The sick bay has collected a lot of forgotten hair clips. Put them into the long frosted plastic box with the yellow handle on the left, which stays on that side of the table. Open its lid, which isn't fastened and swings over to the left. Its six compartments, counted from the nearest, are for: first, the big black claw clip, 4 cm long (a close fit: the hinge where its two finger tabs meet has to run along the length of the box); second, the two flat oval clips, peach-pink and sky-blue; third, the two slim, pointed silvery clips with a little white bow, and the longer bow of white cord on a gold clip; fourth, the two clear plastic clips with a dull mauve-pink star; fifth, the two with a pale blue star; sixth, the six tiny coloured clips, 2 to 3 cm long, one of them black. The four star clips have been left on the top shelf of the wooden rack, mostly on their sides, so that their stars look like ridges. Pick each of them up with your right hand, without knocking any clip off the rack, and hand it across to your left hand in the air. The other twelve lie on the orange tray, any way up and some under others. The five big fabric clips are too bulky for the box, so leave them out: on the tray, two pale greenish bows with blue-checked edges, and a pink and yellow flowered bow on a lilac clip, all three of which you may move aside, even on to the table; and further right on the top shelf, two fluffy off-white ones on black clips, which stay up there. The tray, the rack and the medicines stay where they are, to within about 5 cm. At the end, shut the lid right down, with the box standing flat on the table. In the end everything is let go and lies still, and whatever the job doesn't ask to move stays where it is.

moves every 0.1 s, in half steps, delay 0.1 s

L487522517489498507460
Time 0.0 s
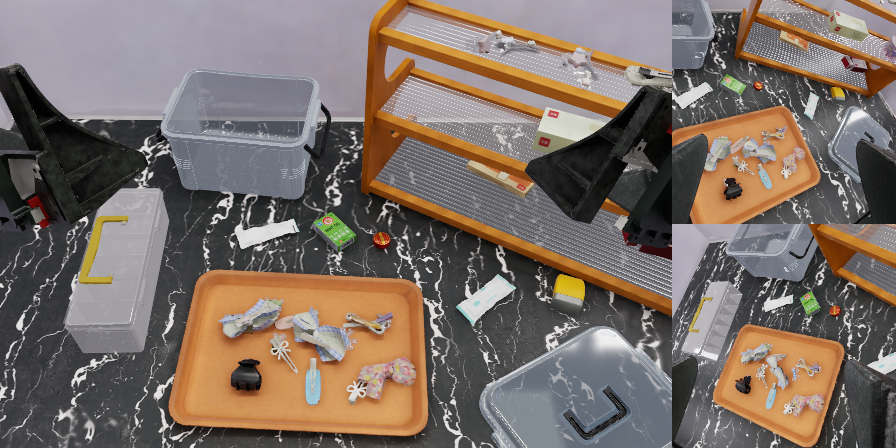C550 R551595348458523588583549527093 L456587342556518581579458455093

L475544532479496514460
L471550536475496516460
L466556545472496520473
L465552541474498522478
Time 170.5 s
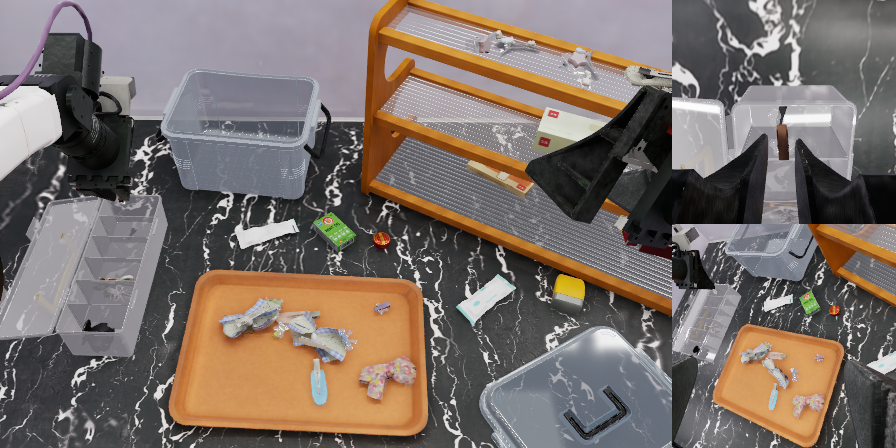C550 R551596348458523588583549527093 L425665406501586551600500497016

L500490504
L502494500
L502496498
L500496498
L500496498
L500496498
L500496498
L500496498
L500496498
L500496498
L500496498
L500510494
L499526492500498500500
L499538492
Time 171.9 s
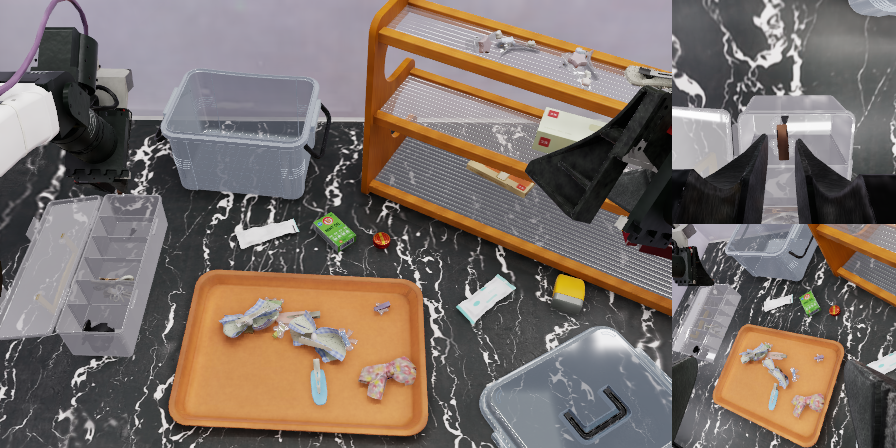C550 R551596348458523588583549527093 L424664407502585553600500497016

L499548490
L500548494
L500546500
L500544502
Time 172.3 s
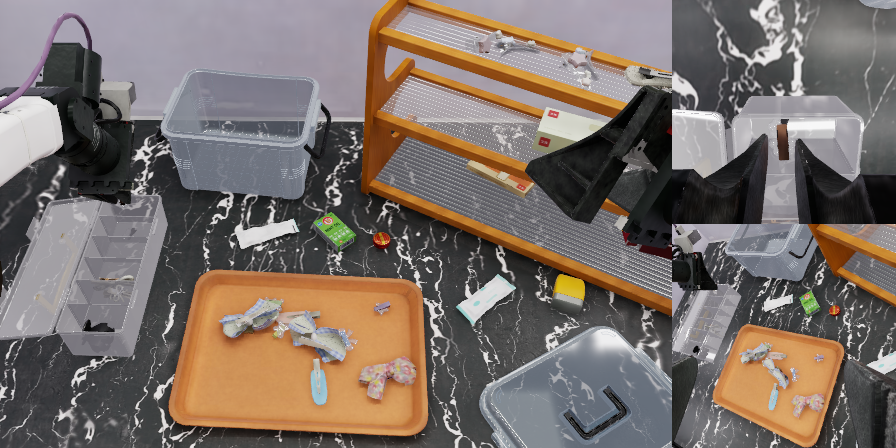C550 R551596348458523588583549527093 L424669406502585553600500497016

L500542502
L500540500
L500540496
L499542492494496500514
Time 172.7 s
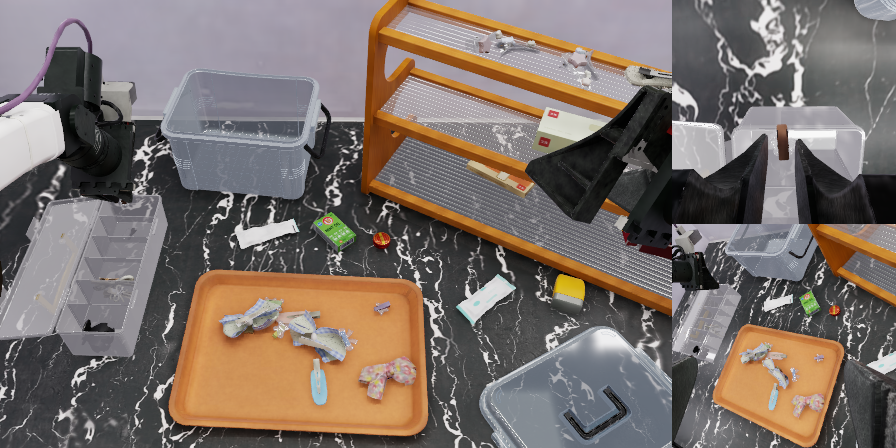C550 R551596348458523588583549527093 L424669408502583555600500497016

L499542488492496501507
L499542488492496501505
L501540488492498501500
L499530492494498500500
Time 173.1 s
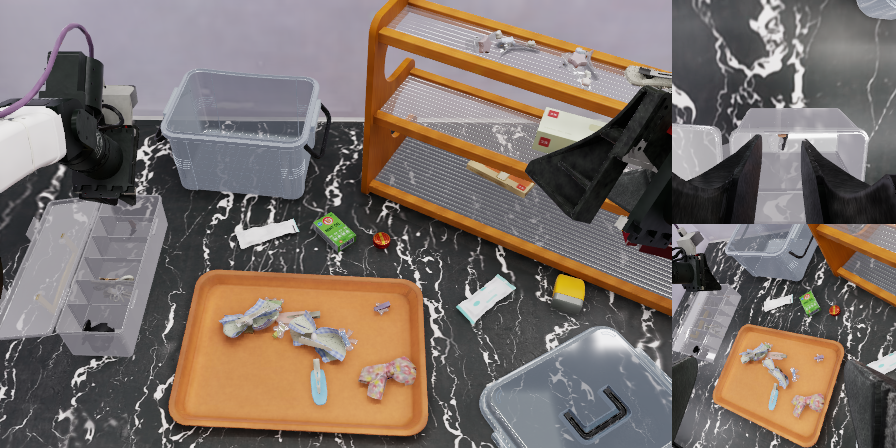C550 R551596348458523588583549527093 L424673407502584554600500497023

L500514496
hold
L502494502
L502494500
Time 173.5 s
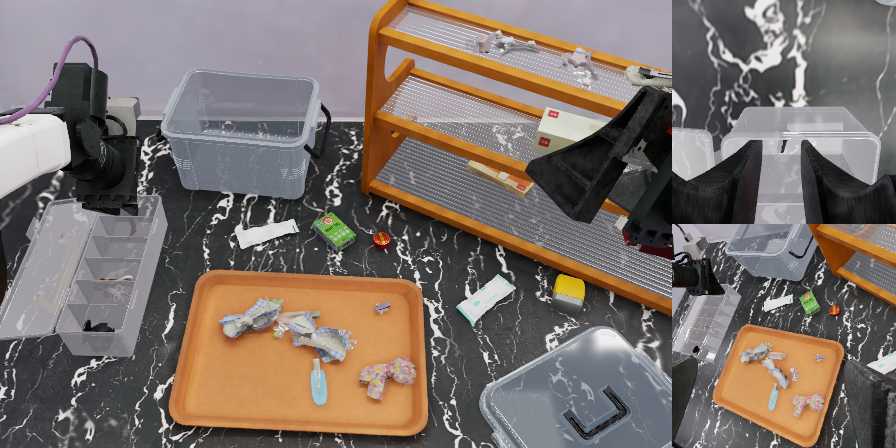C550 R551596348458523588583549527093 L424676407502585552600500497023

L500486504
L500480506
L501462508
L501446508
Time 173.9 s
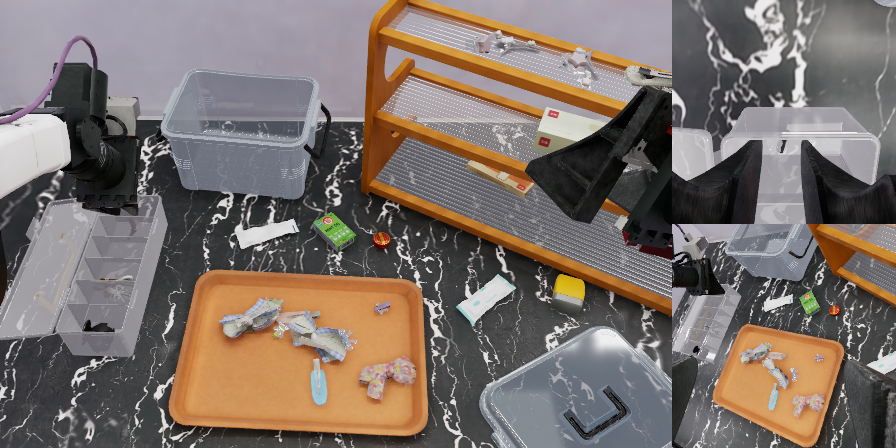C550 R551596348458523588583549527093 L425675407502585552600499498023

L499432508
L498428504
L502410494
L505390488
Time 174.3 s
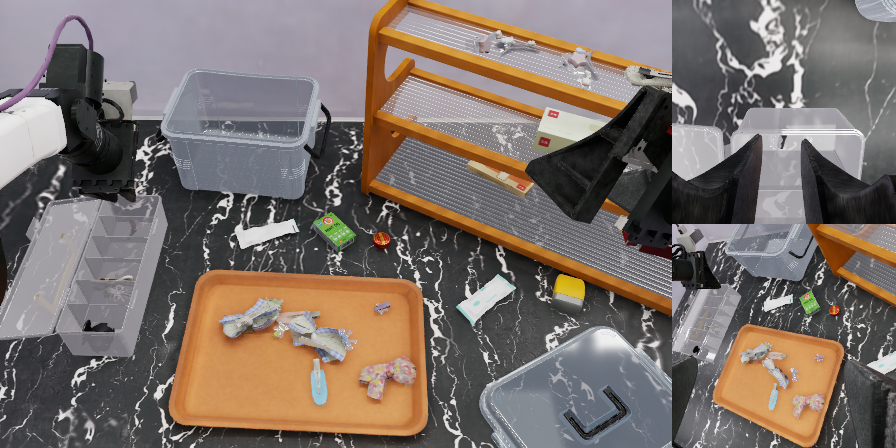C550 R551596348458523588583549527093 L424668408502585553600499498023

L532404477498512502507
L557426463496522504507
L575450454494530504505
L590464453496536506500
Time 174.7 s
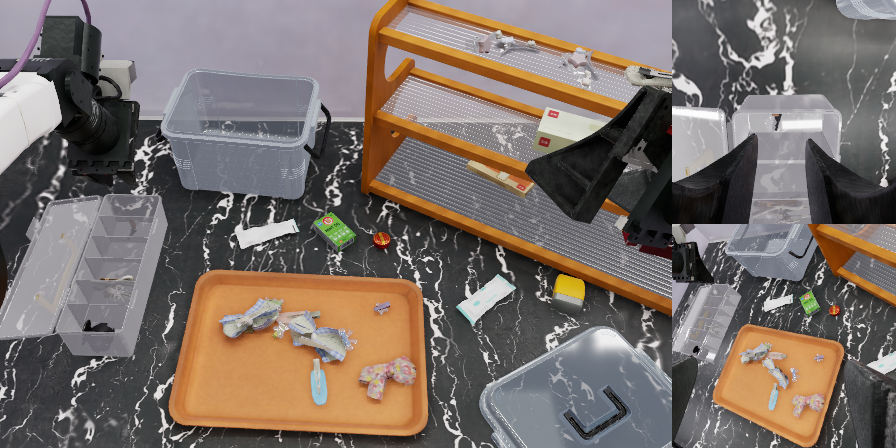C550 R551596348458523588583549527093 L428661407503586551600499495029

L590474453496540506500
L584480449497540508500
L584482451496540506500
L586482453496542506500
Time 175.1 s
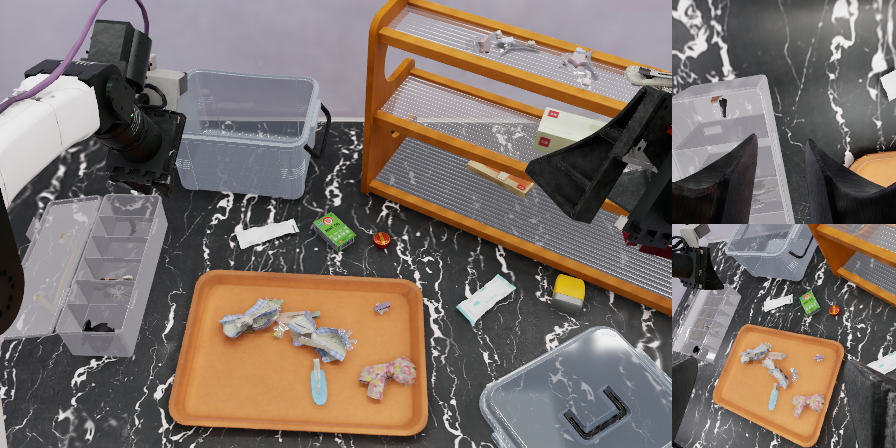C550 R551596348458523588583549527093 L442661402509588548598502479029

L586480453496542504500
L588478453496542504500
L588480451496542504500
L586480451496542502500
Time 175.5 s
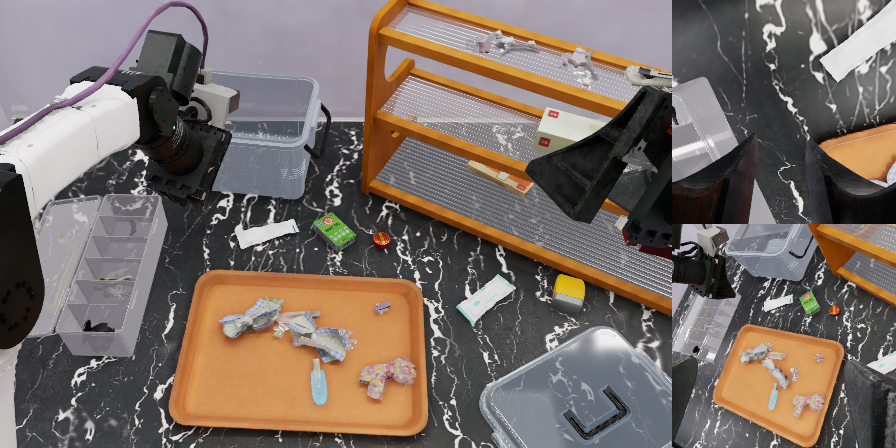C550 R551596348458523588583549527093 L457662396514589543592505460029

L588482451496542502500
L588482451494544502500
L586484453494542502500
L589486455494544502500
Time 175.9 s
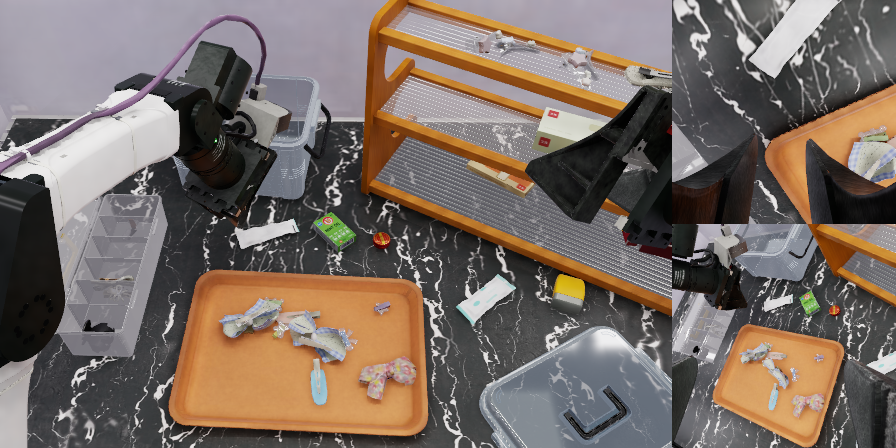C550 R551596348458523588583549527093 L470663390519591538583505444029

L591492459494542502500
L589502461492542505500
L591510457490542505500
L589514457488544505500
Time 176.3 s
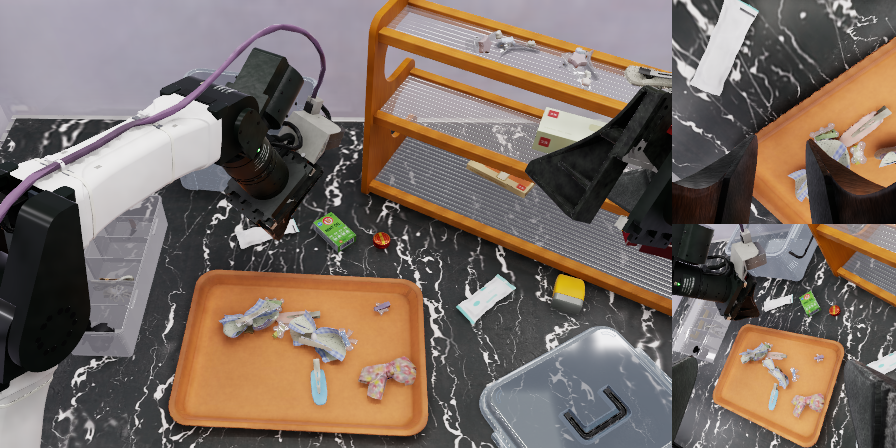C550 R551596348458523588583549527093 L482662386524591534573506432029

L587512455488542505500
L587510457490542505500
L586512453490542505500
L584512453488542505500
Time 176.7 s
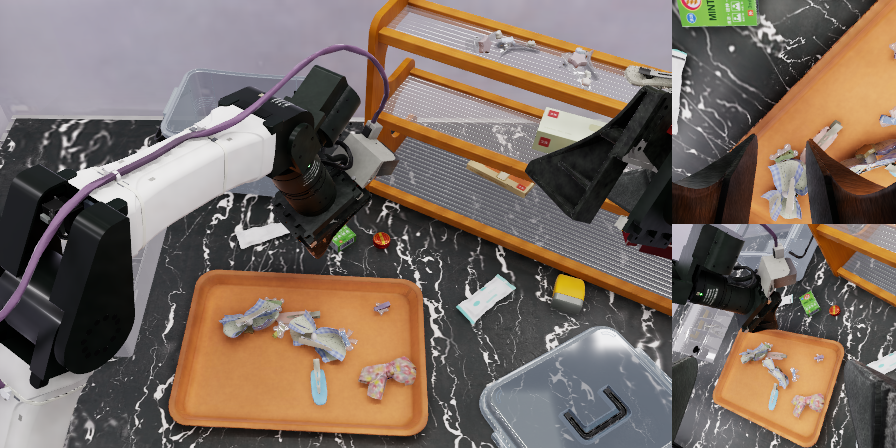C550 R551596348458523588583549527093 L498666380527593526558506419029

L579512454488540505500
L567510458488536503500
L551508460490532503500
L539502465490528503500
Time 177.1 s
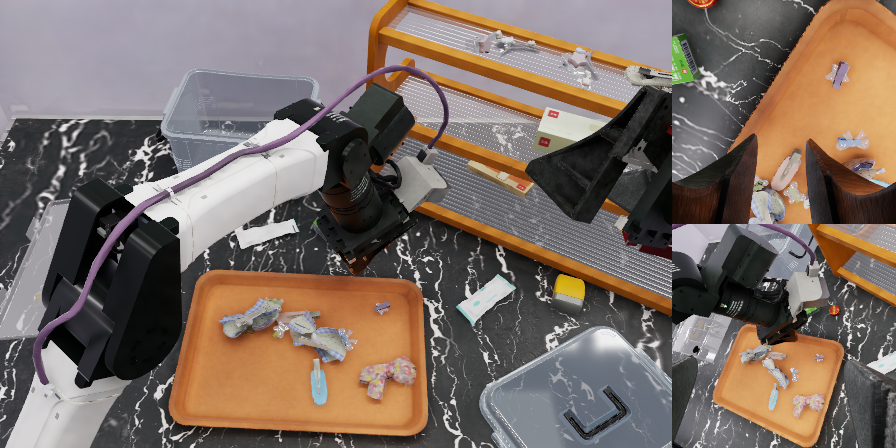C550 R551596348458523588583549527093 L509669376528594519545505411029

L534500471492524503500
L530496475492522503500
L524500474492520503500
L520500472492518503500
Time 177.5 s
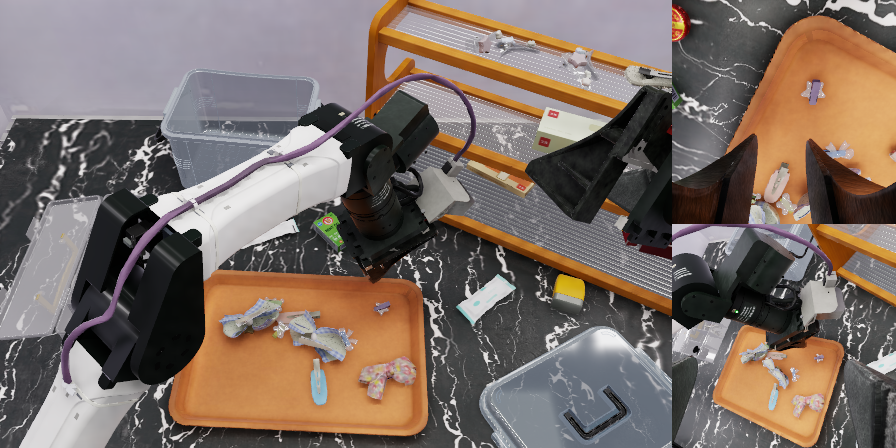C550 R551596348458523588583549527093 L514669375529594517539505408029

L518500472492516503500
L520498476492516501500
L522498478492516501500
L514498479492514501500
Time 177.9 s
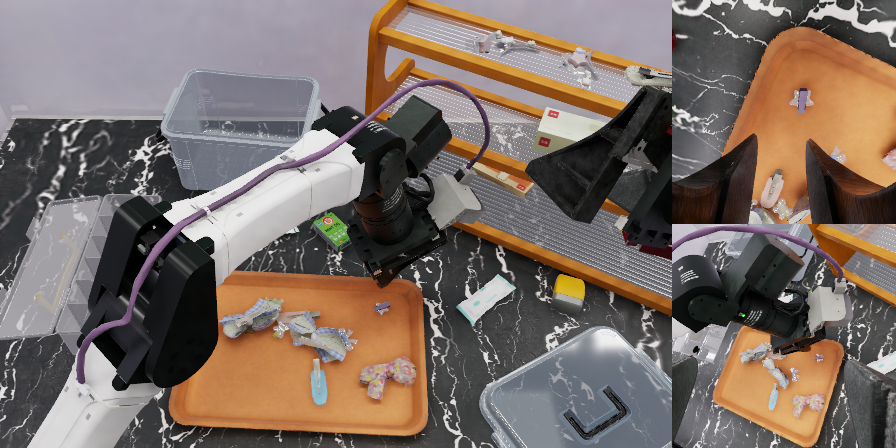C550 R551596348458523588583549527093 L517670373528595515535504407029

L508498477492512501500
L502496478492510501500
L503494482494510498500
L503494482494510498500
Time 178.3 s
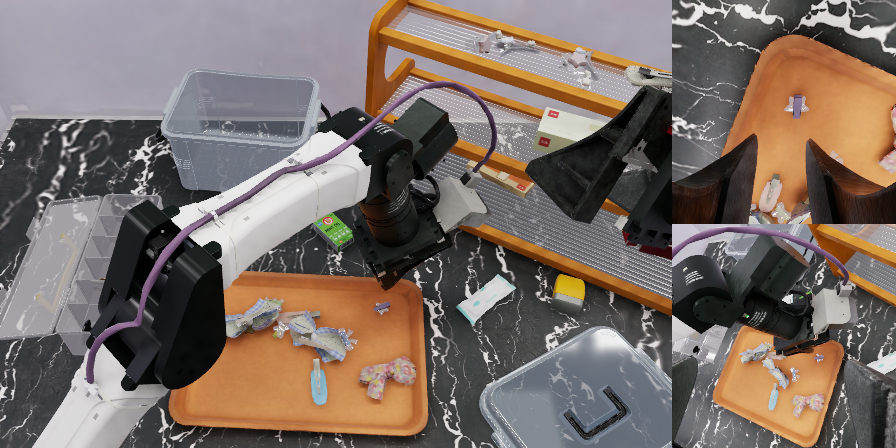C550 R551596348458523588583549527093 L518671373528595514534504406029

L503494482494510498500
L501494484494508500500
L501494488496506500500
L501492492
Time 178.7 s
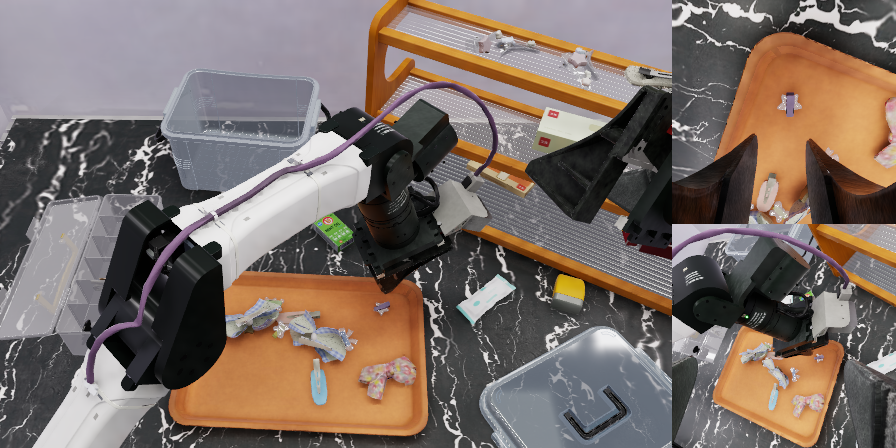C550 R551596348458523588583549527093 L518671371528595510531501405029

L504494500
L502496502
L502496504
L500500504
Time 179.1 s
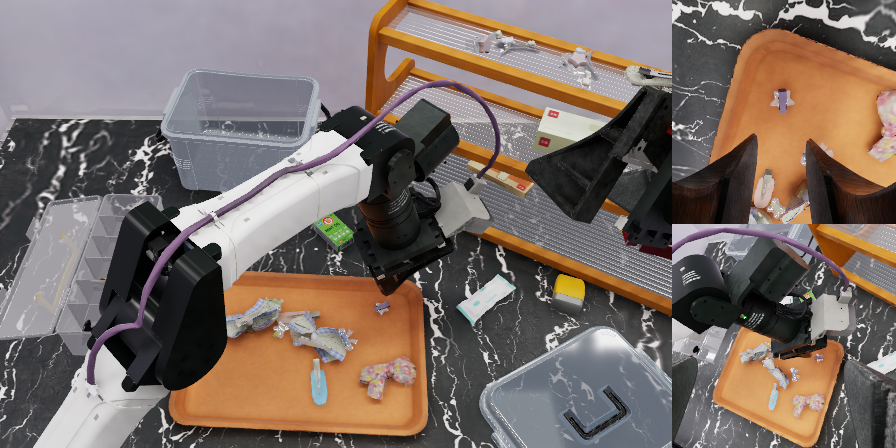C550 R551596348458523588583549527093 L518670370529595510530501405029

L500500504
hold
L500500504
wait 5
L498510502500502498500
L496522500
L494534498498506498500
L494538495498510496500
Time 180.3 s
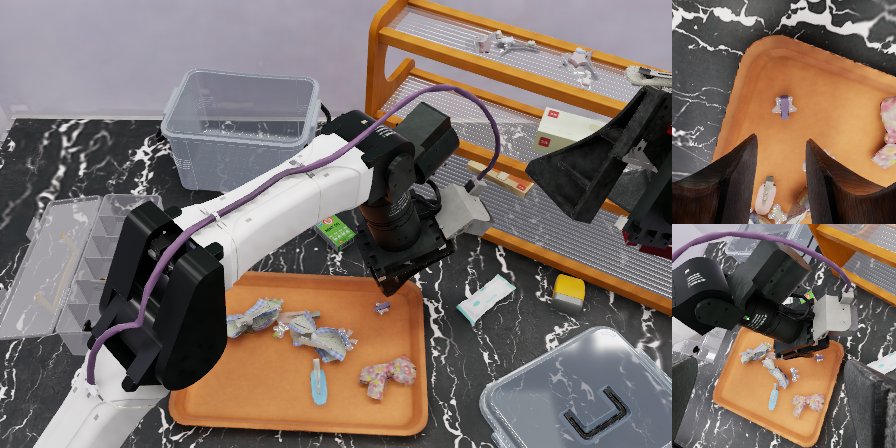C550 R551596348458523588583549527093 L518673370529595509530501404029

L498528498501510492500
L500520502503508492500
L503498508505506490500
L507486511507504489500
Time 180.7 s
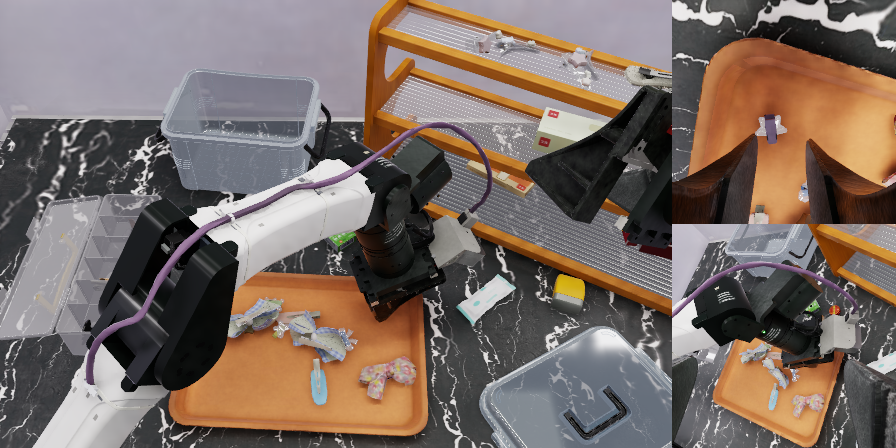C550 R551596348458523588583549527093 L517683368527596505526498403029

L505486510505504490500
L498490506503502492500
L496490504502502494500
L496490504
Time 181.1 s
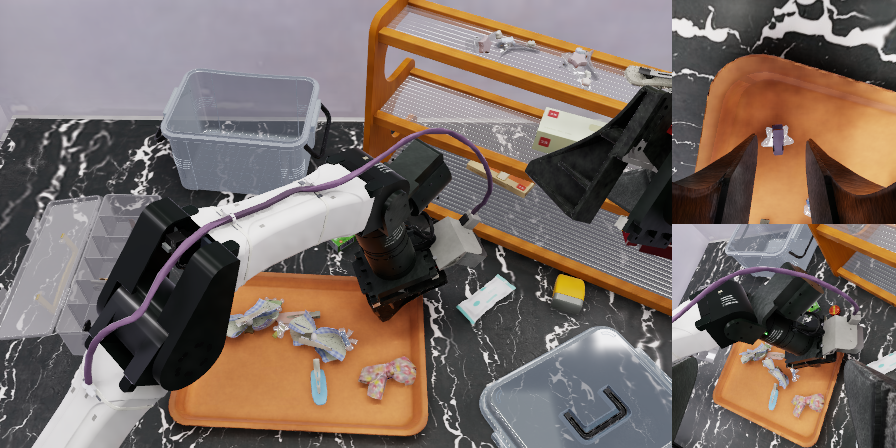C550 R551596348458523588583549527093 L518684369530595507525499403029

L496490502
L492494501
L492500501
L490504501
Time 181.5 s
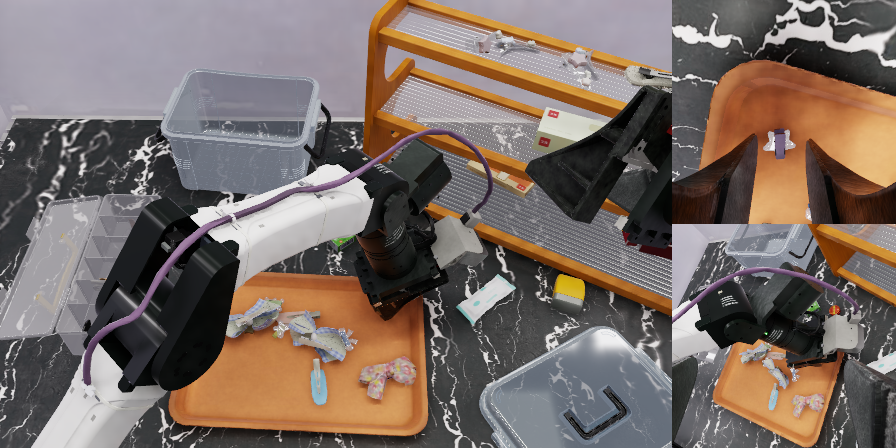C550 R551596348458523588583549527093 L519684370531595508525500403029

L490510501
L490510499
L490508501
L490508501500500500494
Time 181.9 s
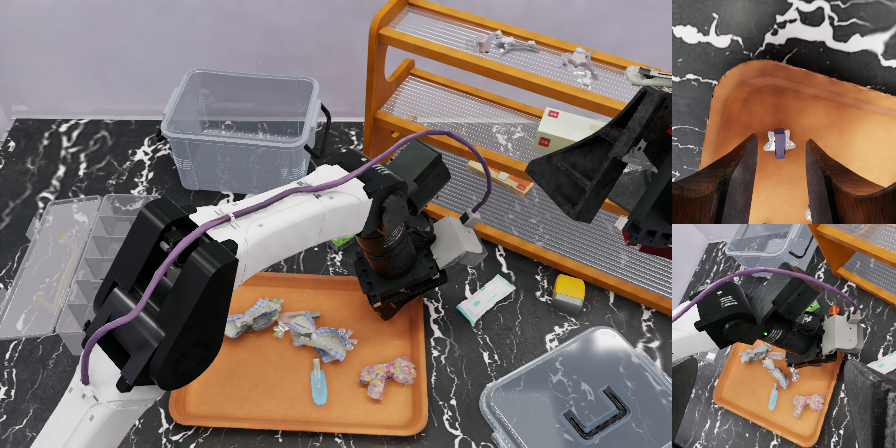C550 R551596348458523588583549527093 L519684370531595508525500403029

L490508499500500500494
L490508501500500500489
L488508501500500500489
L488508501498500502489
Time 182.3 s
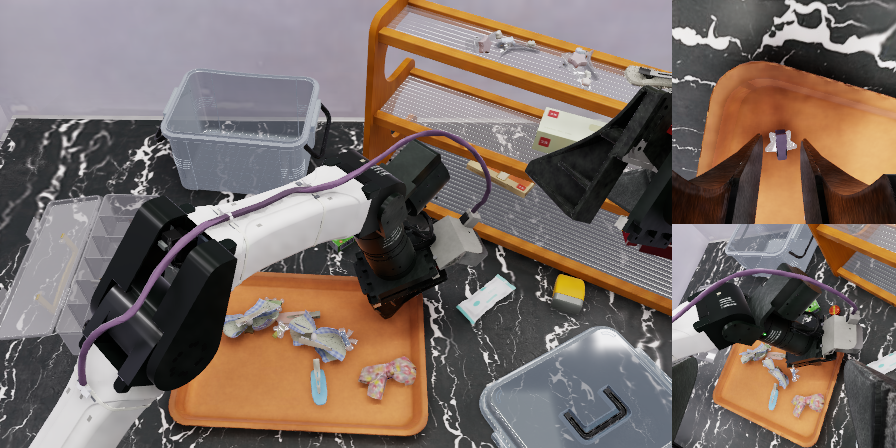C550 R551596348458523588583549527093 L519684369533594508524500403019

L488508501498500502490
L488508501498500504494
L488508501498500504494
L488508501498498504494
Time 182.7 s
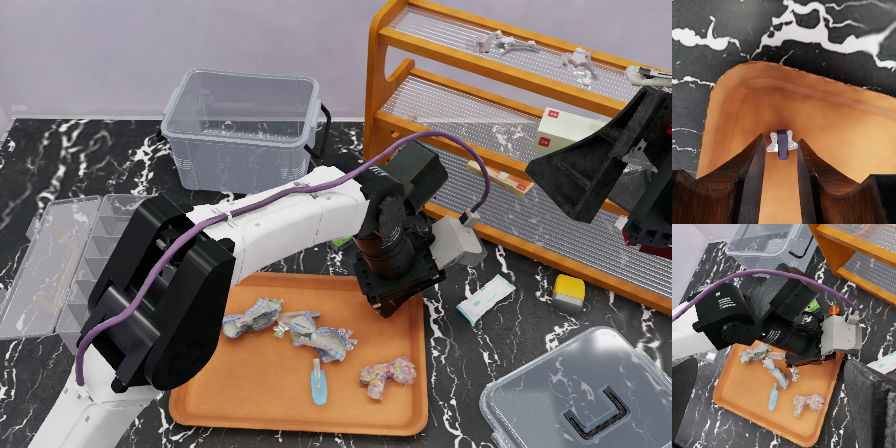C550 R551596348458523588583549527093 L519684369534594508524499403019

L490508501498498504504
L490508501
L490508501
L490508499
L492508499
L492508499
L494508496
L494508496
L494508496
L494508496
L494508496
L496508496
L496506496
L496506496
L496506496
L496506496
L496506496
L496506496
L498506498
L498504498
L498504498
L498504498
L498506498
L498506498
L498506498
L498506498
L498504498
L498504498
L498490498
L498476498
L498446498
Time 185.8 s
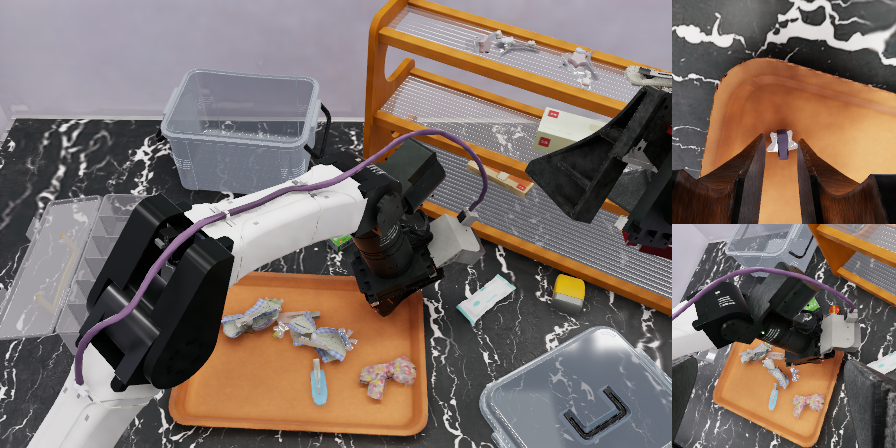C550 R551596348458523588583549527093 L518684370533594508524499403019

L502416500
L489386513503492492500
L478360528511482483500
L463362537514474479500
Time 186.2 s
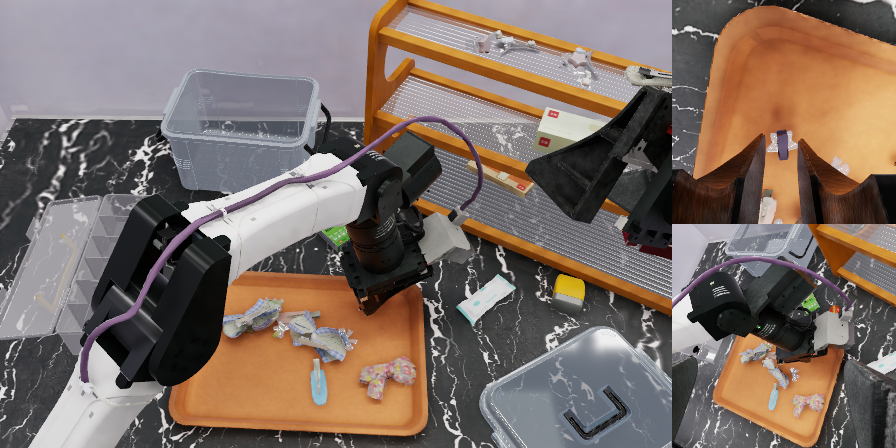C550 R551596348458523588583549527093 L512681369524597504527497404019

L455356544520468476500
L458352546524466472500
L489372533522478472500
L491388535522478472500
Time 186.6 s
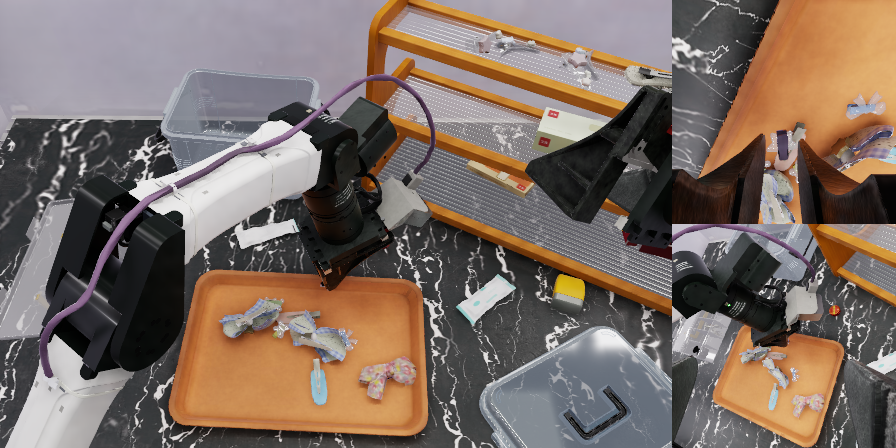C550 R551596348458523588583549527093 L497671375521597510544500410019

L485402537522476474500
L471406538522470474500
L460400551528466474500
L459396562532464471500
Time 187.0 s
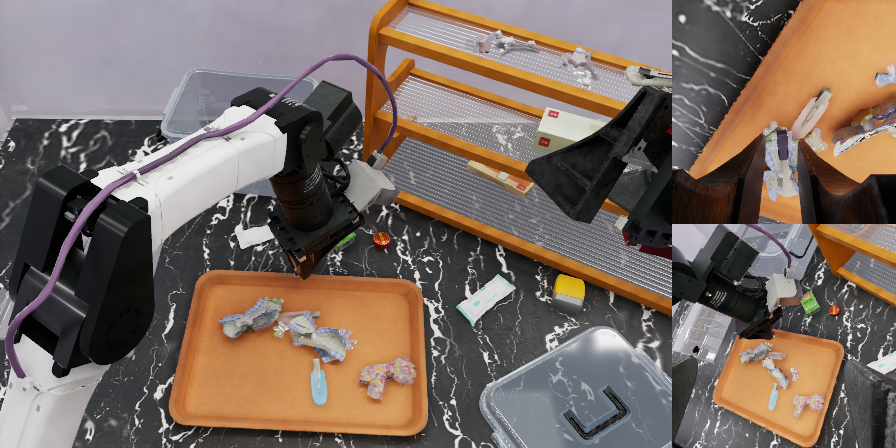C550 R551596348458523588583549527093 L489670376519597511554499416019

L467398563534466471500
L467408563534466471500
L465416563534466473500
L467420561534468473500
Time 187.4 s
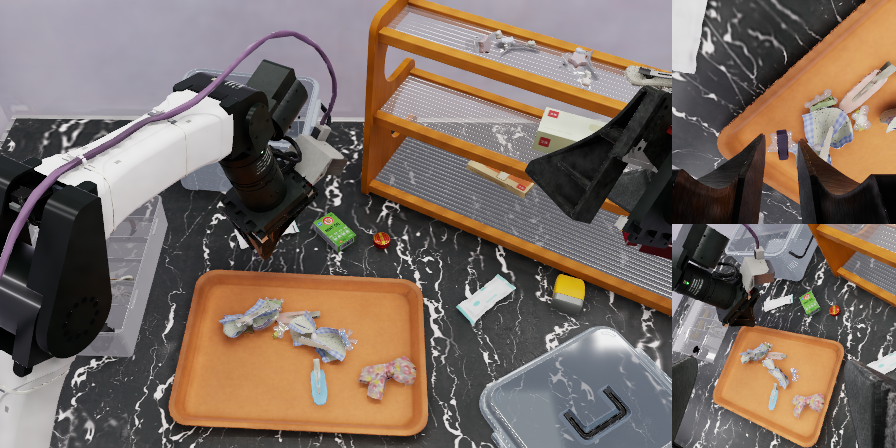C550 R551596348458523588583549527093 L476667381518597518569501427019

L465418565536466475500
L463414569538466475500
L465414569538468477500
L462414571538468477500
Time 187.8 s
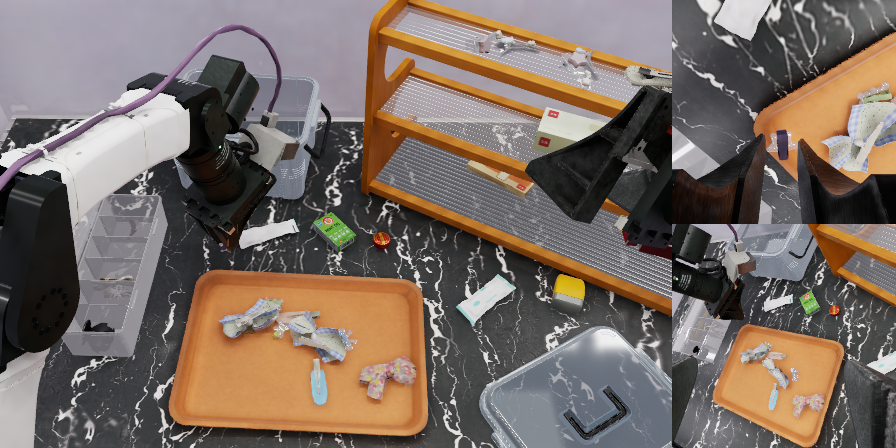C550 R551596348458523588583549527093 L464667385515596524581502441019

L458414574538466479500
L462416571538468479500
L458414572539466481500
L454414572541466481500
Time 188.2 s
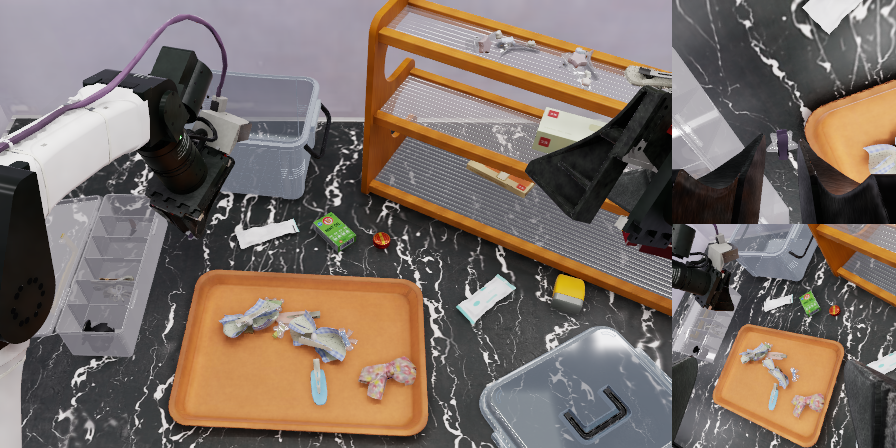C550 R551596348458523588583549527093 L452667390511595530590503456019

L458412572541468481500
L452416574541468483500
L452416576541468485500
L456420576541468485500
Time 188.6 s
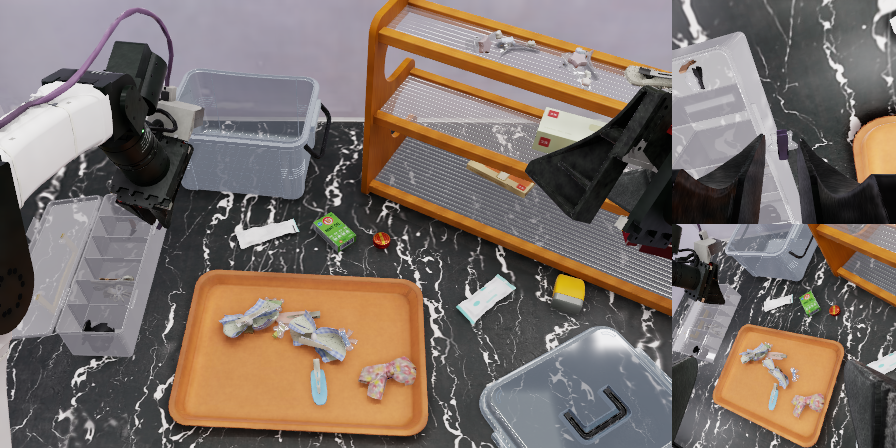C550 R551596348458523588583549527093 L438667395506594535597503475019

L479420568539478487500
L489430567539482487500
L497440564537486489500
L497446564535488489500
